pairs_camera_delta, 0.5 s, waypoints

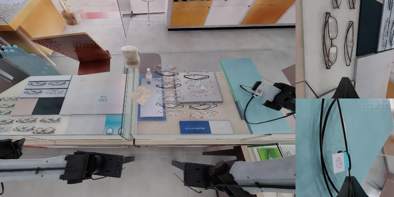R 532 -34 539, 13 -35 93, 31 -87 -38, 2. L -659 219 613, -20 -24 95, -9 -96 -26, 0. Camera 767, -4 -44 -90

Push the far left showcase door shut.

R: position x=+1 y=+1 z=+11 rotation rx=+0.0 ry=-1.6 rz=-0.2 grip=-2 | L: position x=+9 y=-26 z=+10 rotation rx=+3.5 ry=+1.9 rz=+3.0 grip=+1
